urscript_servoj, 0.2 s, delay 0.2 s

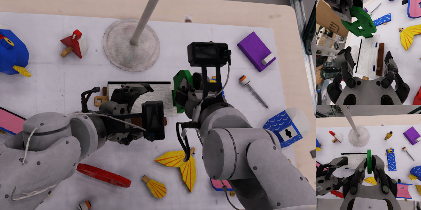R joints -90 -79 53 -110 -93 38 53, 383 -76 172, 71 2 -71, 2 -100 0, 13. L joints 70 -60 -33 -81 104 -13 11, 346 2 110, 39 -80 -45, -86 -14 -48, 89. Camera 147 199 852, 26 -28 -92, -8 -96 27
servoj([-1.5698, -1.3840, 0.9183, -1.9147, -1.6191, 0.6641, 0.9266]) # right
rq_move(228) # right
servoj([1.2238, -1.0407, -0.5709, -1.4169, 1.8207, -0.2263, 0.1999]) # left
rq_move(66) # left

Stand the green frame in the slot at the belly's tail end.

servoj([-1.5861, -1.4024, 0.9378, -1.8771, -1.5997, 0.6458, 0.8706]) # right
rq_move(241) # right
